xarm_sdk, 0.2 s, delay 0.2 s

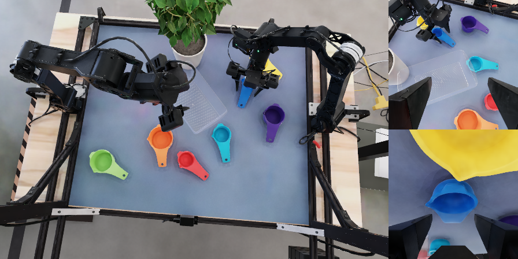R 109 -184 28, -49 10 -86, -25 -97 2, 65. L -30 38 299, 21 -58 -79, -94 -33 -2, 67. Camera -271 -5 973, 22 1 -98, 8 -100 1
right.set_servo_cartesian([109.0, -184.3, 27.6, 178.4, 30.3, -15.1])
right.set_gripper_position(693)
left.set_servo_cartesian([-30.0, 38.2, 299.1, -178.9, -37.8, -71.5])
left.set_gripper_position(711)

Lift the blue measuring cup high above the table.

right.set_servo_cartesian([106.6, -184.4, 22.4, 178.3, 30.3, -15.3])
right.set_gripper_position(0)
left.set_servo_cartesian([-30.0, 38.3, 299.1, -178.8, -37.8, -71.5])
left.set_gripper_position(703)
